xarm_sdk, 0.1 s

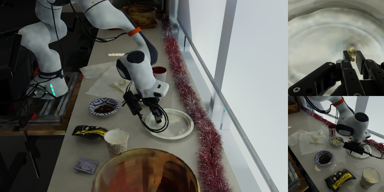R 553 -341 25, 28 13 -95, -33 94 3, 17. Camera 463 -1282 738, 2 85 -53, 100 -3 0
arm.set_servo_cartesian([553.5, -340.9, 25.4, 178.2, 17.6, -161.2])
arm.set_gripper_position(164)

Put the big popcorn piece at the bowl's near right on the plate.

arm.set_servo_cartesian([554.5, -338.9, 28.3, 178.2, 18.0, -161.4])
arm.set_gripper_position(165)
